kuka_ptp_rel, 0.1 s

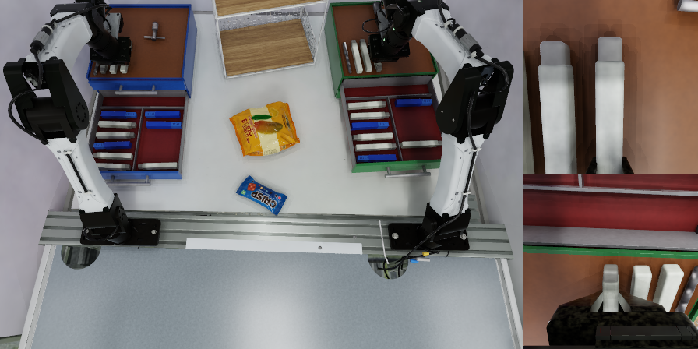R joints 13 127 116 -60 3 7, 496 -295 120, 30 2 -95, -10 99 -1, 15. L joints 6 120 102 -54 3 5, 476 439 121, 31 0 -95, -1 -100 0, 15. Camera -162 28 898, 35 1 -94, 1 -100 0

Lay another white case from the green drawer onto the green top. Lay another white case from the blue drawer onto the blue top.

R: PTP_REL {A1 0.00, A2 0.00, A3 -0.01, A4 0.03, A5 -0.09, A6 0.00}
R: GRIP(0.0)
L: PTP_REL {A1 -0.04, A2 -0.04, A3 -0.08, A4 0.09, A5 -0.05, A6 -0.02}
L: GRIP(0.0)
